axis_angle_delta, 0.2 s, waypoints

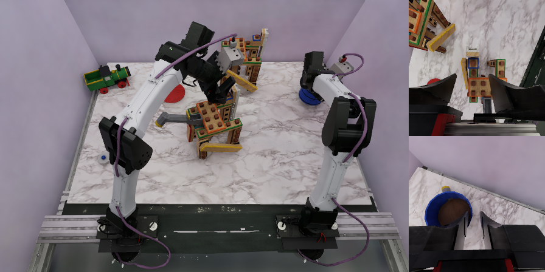R 505 -464 97, 29 -81 -51, -93 -36 4, 31. L 396 -9 249, 23 -68 -70, -95 -32 1, 82. Camera -107 49 848, 48 -1 -88, -1 -100 0

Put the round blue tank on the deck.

right position: 1.2 -0.6 -0.5; rotation: 0.23 -0.75 0.62 2.2; gripper: 3.1
left gripper: 8.1
